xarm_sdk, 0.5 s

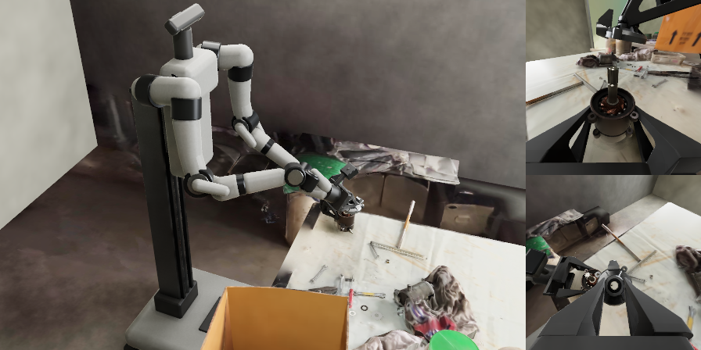R 597 19 171, 51 62 -60, 78 -63 1, 29. L 566 85 59, 70 -70 -14, -71 -70 0, 60. Base. Camera 900 -1439 1274, -32 76 -56, 92 39 0
right.set_servo_cartesian([597.1, 18.6, 170.9, 179.2, -53.1, 51.6])
right.set_gripper_position(272)
left.set_servo_cartesian([565.6, 85.2, 59.3, -179.1, -82.0, -46.2])
left.set_gripper_position(563)
base.move(0.0, 0.0, 0.0)

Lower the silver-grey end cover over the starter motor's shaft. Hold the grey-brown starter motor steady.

right.set_servo_cartesian([579.5, 53.1, 169.5, 181.2, -57.1, 49.4])
right.set_gripper_position(147)
left.set_gripper_position(453)
